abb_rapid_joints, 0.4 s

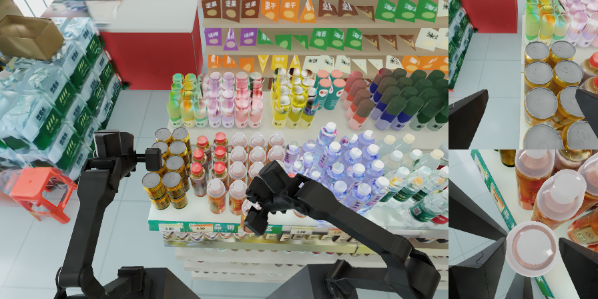R joints 46 76 66 -48 -9 -10, 211 -52 190, 25 50 -83, 86 -50 -4, 48. L joints -1 70 74 -44 1 1, 351 304 285, 77 -3 -64, -4 -100 0, 86. Camera -99 26 943, 57 1 -82, -2 -100 -2
T_ROB_R: MoveAbsJ [46.1,75.6,66.1,-48.0,-9.2,-10.2], vmax, fine, tool0;
T_ROB_R: g_MoveTo 48.4;
T_ROB_L: MoveAbsJ [-0.9,69.8,73.7,-44.1,0.9,0.8], vmax, fine, tool0;
T_ROB_L: g_MoveTo 86.0;

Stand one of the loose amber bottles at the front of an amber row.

T_ROB_R: MoveAbsJ [33.1,81.2,68.6,-47.6,-15.5,-21.9], vmax, fine, tool0;
T_ROB_R: g_MoveTo 6.2;
